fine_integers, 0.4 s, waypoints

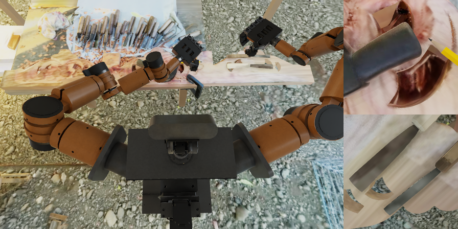R 582 -422 96, 0 0 -100, -100 -3 0, 46, tips -97 -75 148, -100 -121 154, -77 -139 149, -37 -90 43, -19 -109 35. L 548 -109 13, 4 0 -100, 99 -10 4, 10, tips -96 82 140, -83 96 139, -53 103 134, -37 90 43, -18 109 36. Camera -152 24 1037, 32 0 -95, -1 -100 -1
58247,-42206,9627,22549,-21820,-28,4577,-9707,-7506,14789,-9982,-12105,15409,-7666,-13883,14936,-3708,-9036,4320,-1874,-10888,3545,54772,-10877,1250,23025,20905,429,1045,-9597,8234,14039,-8305,9582,13860,-5290,10258,13387,-3656,9011,4298,-1773,10867,3619

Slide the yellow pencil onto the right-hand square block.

58253,-42186,9623,22550,-21825,-18,4538,-9748,-7573,14727,-10019,-12156,15430,-7702,-13933,14944,-3707,-9043,4338,-1923,-10921,3461,54655,-10852,2264,23080,20947,339,2192,-9594,8139,14150,-8643,10230,14501,-6126,11642,14135,-3718,9063,4217,-1801,10890,3574
